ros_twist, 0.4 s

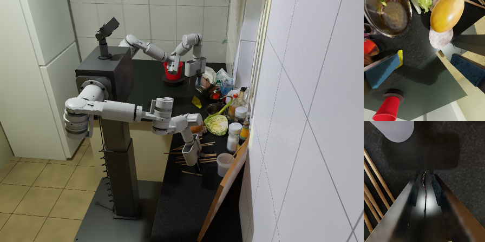R 486 -140 46, 30 -6 -95, -20 -98 0, 22. L 410 421 260, -7 -2 -100, -64 -77 6, 94. Camera 514 -1314 1165, -9 82 -56, 99 10 0

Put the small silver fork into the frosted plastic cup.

right_twist: {linear: {x: -0.004, y: 0.003, z: -0.010}, angular: {x: 0.00, y: 0.00, z: 0.00}}
right_gripper: {position: 0.022}
left_twist: {linear: {x: 0.000, y: 0.000, z: 0.000}, angular: {x: 0.00, y: 0.00, z: 0.00}}
left_gripper: {position: 0.094}
